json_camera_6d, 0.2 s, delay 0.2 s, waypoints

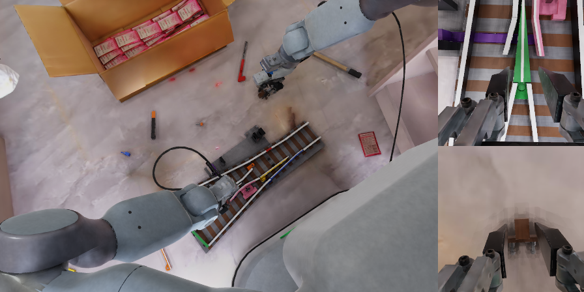R 157 -190 1153, -24 35 90, -45 -86 22, 29. L 11 163 1010, 21 8 98, 63 75 -20, 29. Camera 1089, 0 -25 -97
{"right": {"position": [0.157, -0.190, 1.153], "rotation": [-0.861, 0.356, -0.364, -0.451, -0.865, 0.221], "gripper": 0.029}, "left": {"position": [0.011, 0.163, 1.010], "rotation": [0.747, -0.658, -0.100, 0.633, 0.748, -0.198], "gripper": 0.029}}

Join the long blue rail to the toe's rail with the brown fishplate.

{"right": {"position": [0.156, -0.190, 1.155], "rotation": [-0.863, 0.359, -0.355, -0.450, -0.866, 0.220], "gripper": 0.000}, "left": {"position": [0.011, 0.163, 1.010], "rotation": [0.741, -0.665, -0.098, 0.640, 0.742, -0.198], "gripper": 0.029}}
